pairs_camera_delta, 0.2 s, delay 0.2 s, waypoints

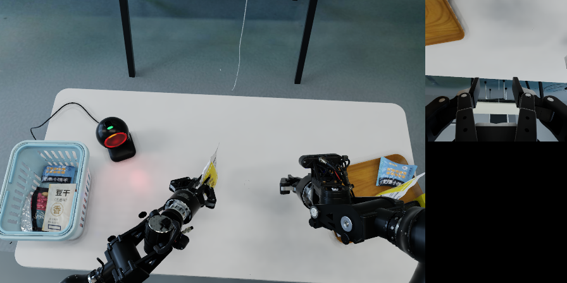R 226 95 1018, -3 -13 99, -100 6 -2, 49. L -24 107 1083, 37 -39 85, -90 -37 22, 16. Camera 1167, 0 -43 -90

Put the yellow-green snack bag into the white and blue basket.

R: position x=+0 y=+0 z=+0 rotation rx=-0.1 ry=+0.0 rz=+0.1 grip=+1 | L: position x=-64 y=-16 z=-5 rotation rx=-0.3 ry=-1.1 rz=+1.7 grip=-3
